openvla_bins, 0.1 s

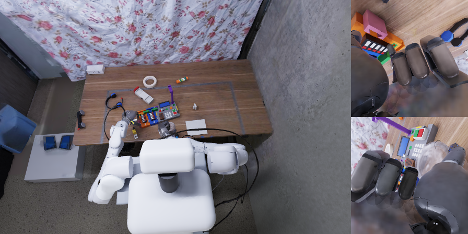R -38 64 1334, 44 -43 79, 86 46 -23, 81, tips -55 -110 238, -59 -207 243, -20 -140 138, -1 -142 133, 16 -149 128. L -272 33 1386, 4 49 87, -35 -81 47, 50, tips -90 132 214, -90 196 219, -43 152 124, -25 150 119, -8 162 112. Camera 1305, -1 -47 -88

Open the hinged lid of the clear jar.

129 128 127 128 127 129 102 128 128 128 128 128 128 128 128 128 128 128 128 128 128 128 128 128 128 128 128 128 143 128 128 128 128 128 128 128 128 128 128 128 128 128 128 128
